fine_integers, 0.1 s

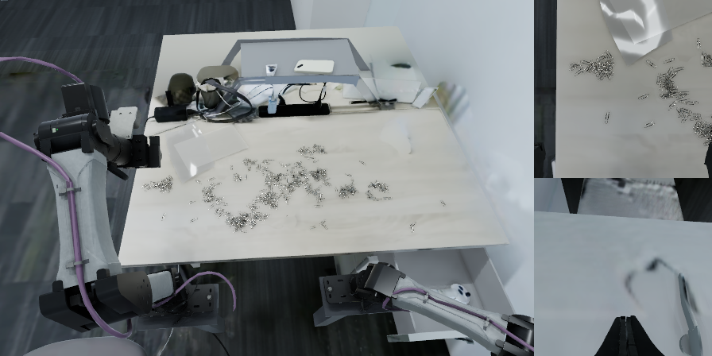R -186 -608 -56, 56 4 -83, -7 100 0, 0. L 275 290 321, 49 -1 -87, -1 -100 1, 90. Camera -135 16 867, 52 -3 -85, -7 -100 0
-18553,-60754,-5568,-934,25501,246,0,27496,29027,32069,30305,-146,7858,8960

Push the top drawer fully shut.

-17100,-61070,-7893,-10,23988,-35,0,27506,29032,32082,30302,-148,7868,8960
